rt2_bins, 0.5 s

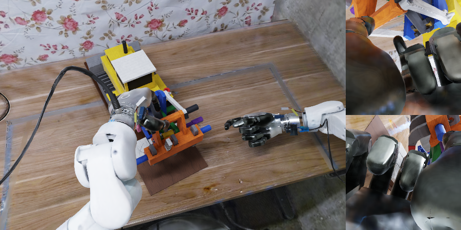R 452 -207 157, 11 91 41, -41 -33 85, 29, tips 51 -134 243, 53 -173 242, 48 -134 149, 70 -130 139, 78 -143 115. L 468 1 280, 12 -48 -87, 98 20 2, 32, tips -26 136 239, -26 176 239, -7 147 143, 14 148 139, 24 161 123. Camera 64 92 893, 54 -16 -83, -29 -96 0

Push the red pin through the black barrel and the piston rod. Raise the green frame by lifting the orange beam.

0 148 139 135 89 72 156 170 128 128 128 128 128 128 128 128 128 128 128 128 128 128 128 128 128 128 128 128 128 161 128 128 128 128 128 128 128 128 128 128 128 128 128 128 128
